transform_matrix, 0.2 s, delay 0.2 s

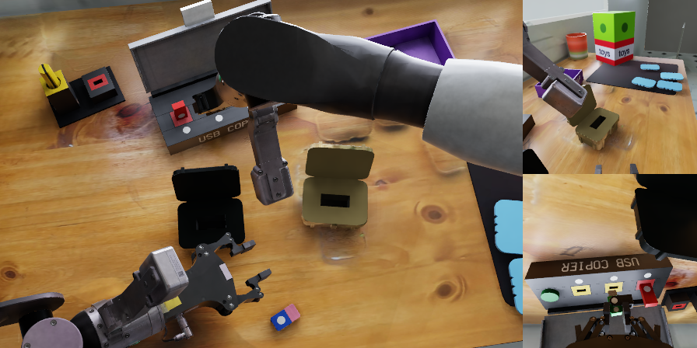R 511 50 94, 33 22 -92, -33 94 11, 16. L 281 20 89, 41 -84 -36, -90 -44 -1, 35. Camera 125 14 812, 36 -2 -93, -5 -100 0
right matrix: -0.887 -0.327 0.327 0.511 -0.266 0.939 0.217 0.050 -0.378 0.105 -0.920 0.094; gripper: 0.016
left matrix: 0.145 -0.900 0.412 0.281 -0.330 -0.436 -0.837 0.020 0.933 -0.015 -0.360 0.089; gripper: 0.035

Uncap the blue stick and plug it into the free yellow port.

right matrix: -0.891 -0.325 0.317 0.524 -0.261 0.938 0.227 0.061 -0.372 0.119 -0.921 0.080; gripper: 0.000
left matrix: 0.181 -0.883 0.433 0.237 -0.341 -0.469 -0.815 0.021 0.923 0.000 -0.386 0.059; gripper: 0.036
